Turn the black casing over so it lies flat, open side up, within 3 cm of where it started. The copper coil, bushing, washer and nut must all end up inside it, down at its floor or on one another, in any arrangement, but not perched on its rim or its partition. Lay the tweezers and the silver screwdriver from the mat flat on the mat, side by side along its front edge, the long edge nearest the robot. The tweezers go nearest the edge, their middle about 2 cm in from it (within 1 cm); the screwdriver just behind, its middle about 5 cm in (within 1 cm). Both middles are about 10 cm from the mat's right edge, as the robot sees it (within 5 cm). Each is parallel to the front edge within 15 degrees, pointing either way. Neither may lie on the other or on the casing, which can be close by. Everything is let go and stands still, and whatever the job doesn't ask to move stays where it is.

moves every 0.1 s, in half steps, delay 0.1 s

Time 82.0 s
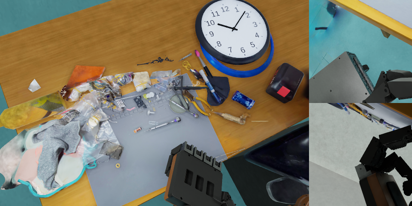C571 R547691243453485587582529549048e670649195 L543685249486595471472524593033e456621195

L500470503
L500472500
L500472500
L500472500
L500484500
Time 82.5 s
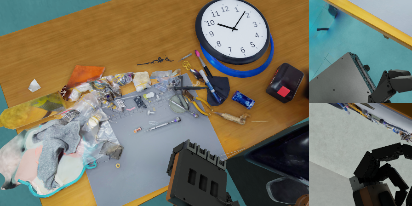C571 R547691243453485587582529549048e670649195 L543677249486595472472524593033e455618198

L500496503
hold
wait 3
L493504507499504501500e489498508
L473512527497510503500e466488525
L449516553497514506500e443476542
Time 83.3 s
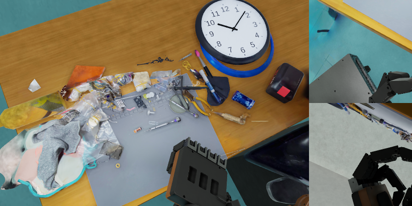C571 R547691243453485587582529549048e670649195 L540678252484594471475525594033e451615201

L430512572494514506500e429466547
L427500574494512503500e426462545
L434490567497508500500e433464535
L459490543e456476521
L481496518e482490507
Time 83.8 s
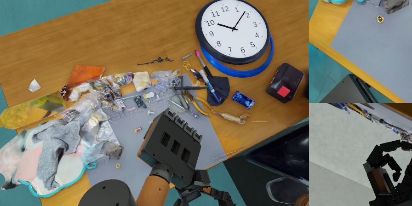C571 R547691243453485587582529549048e670649195 L525678268479593469484528595034e436609210

L497500503
hold
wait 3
L493502507500502497500e489498503
L473510527499504496500e469494508
L450514552500504494500e452488511
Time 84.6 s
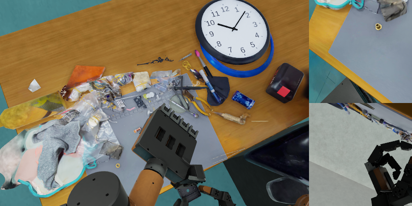C571 R547691243453485587582529549048e670649195 L522679271480593469486528595034e431607212

L433510569501502490500e439482512
L426504573501502490500e436480509
L432496564501500490500e448482507
L454494542503498492500e465486504
L479498518e486494500
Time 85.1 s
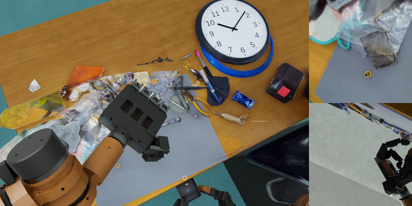C571 R547691243453485587582529549048e670649195 L507680287489595471490528596034e419603214

L496500504
hold
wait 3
L500512500
L500524500
L499518499
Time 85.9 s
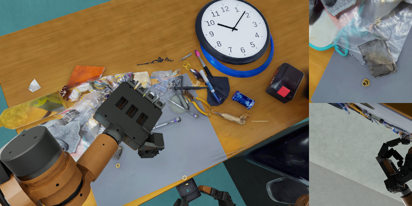C571 R547691243453485587582529549048e670649195 L506681287488595472490527596034e418603214

L499518499
L500524500
L501518499
L501508499
L500504500
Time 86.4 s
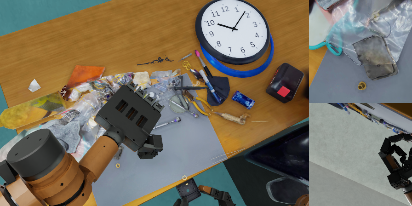C571 R547691243453485587582529549048e670649195 L506686287489595472490527596033e420606213

L502502487499498501500
L504502476
L504500482
L502500482499498501500
L504500476499496501500
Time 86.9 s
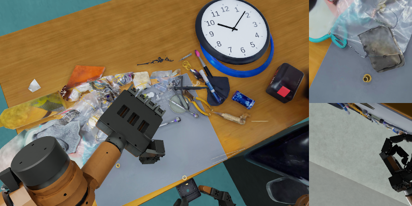C571 R547691243453485587582529549048e670649195 L507686283488595471489528595033e419608212

L504502482
L510502485497498500500
L517500483
L521500482499498501500e517522492
L514500489e513522490
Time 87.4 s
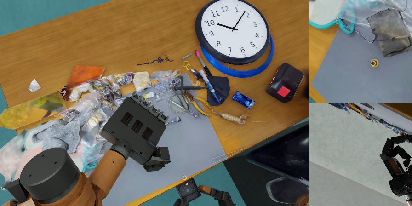C571 R547691243453485587582529549048e670649195 L510686278488594469486529595033e421610211

L517502486497496500500
L520500483
L523500480497498500500
L513500487
L513500487
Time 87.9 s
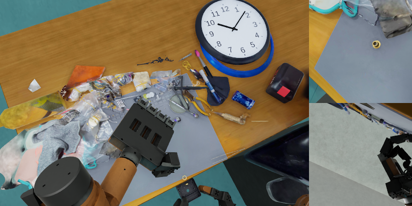C571 R547691243453485587582529549048e670649195 L514686275488594467483531594033e425614209

L519500485499496501500
L523500480
L516500487
L514500489499498501500
L520500483
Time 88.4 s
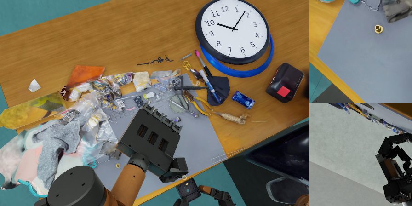C571 R547691243453485587582529549049e670649195 L519686271488593466481532593033e429615208

L523500480497498500500
L513500487
L514500489500498500500
L520500483499496501500
L521500479
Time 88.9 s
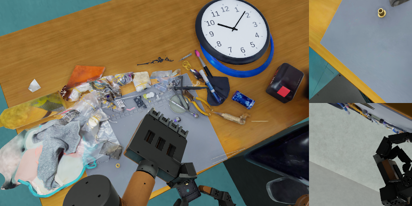C571 R547691243453485587582529549049e670649195 L523686267488593464478533592033e434616207

L516500487
L514500489499498501500
L519500485
L523500480497496500500
L514500486
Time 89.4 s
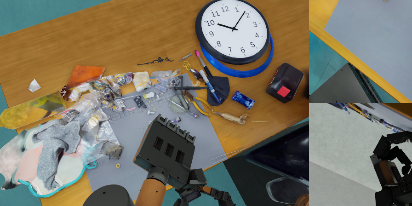C571 R547691243453485587582529549049e670649195 L528686263488592462476534591033e439616206

L514500486
L519500485499498501500
L521500482
L516500487e517510489
L514502489499498501500e517508489
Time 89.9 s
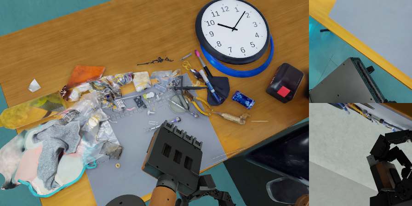C571 R547691243453485587582529549049e670649195 L532686259488592462474534590033e444617204

L519502482497496500500
L523498480497496500500
L514500489
L516500487
L519500482499498501500
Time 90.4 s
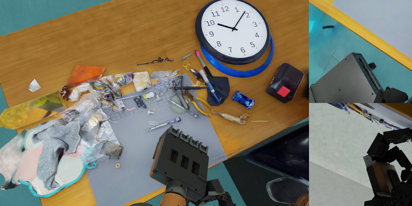C571 R547691243453485587582529549049e670649195 L537686256489591460472536589033e450617201

L520500480499496501500
L514500489
L510502487
L509504483
L509504480
